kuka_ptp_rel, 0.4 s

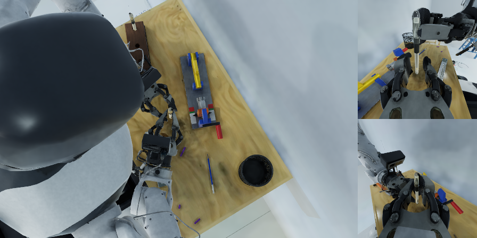R joints -74 -38 7 -109 -60 26 -36, 241 -7 181, 67 74 7, 74 -67 0, 14. L joints 39 -52 28 -84 47 5 53, 243 4 115, 26 -97 0, -97 -26 1, 28. Camera 155 -197 1359, 8 14 -99, 86 -51 0

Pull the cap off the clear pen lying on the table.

R: GRIP(0.0)
L: PTP_REL {A1 -0.08, A2 0.05, A3 0.00, A4 -0.22, A5 0.05, A6 0.07, A7 -0.14}
L: GRIP(24.4)
